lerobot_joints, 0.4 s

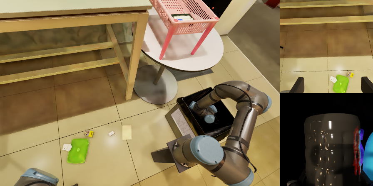R joints -145 -175 -92 -31 111 -77, 208 -747 177, 7 56 -83, 30 -80 -51, 75. L joints -46 -53 -110 -86 72 41, 371 439 1053, 48 0 -88, -2 -100 -1, 88. Camera 86 -14 1394, 40 -29 -87, -34 -93 15
{"right_j1.pos": -145.3, "right_j2.pos": -175.1, "right_j3.pos": -92.3, "right_j4.pos": -30.7, "right_j5.pos": 111.0, "right_j6.pos": -77.2, "right_grip.pos": 86, "left_j1.pos": -46.2, "left_j2.pos": -53.3, "left_j3.pos": -109.7, "left_j4.pos": -86.2, "left_j5.pos": 72.1, "left_j6.pos": 41.2, "left_grip.pos": 100}

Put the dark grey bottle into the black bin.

{"right_j1.pos": -145.3, "right_j2.pos": -175.8, "right_j3.pos": -91.6, "right_j4.pos": -30.7, "right_j5.pos": 111.0, "right_j6.pos": -77.2, "right_grip.pos": 52, "left_j1.pos": -46.2, "left_j2.pos": -53.3, "left_j3.pos": -109.7, "left_j4.pos": -86.2, "left_j5.pos": 72.1, "left_j6.pos": 41.2, "left_grip.pos": 100}
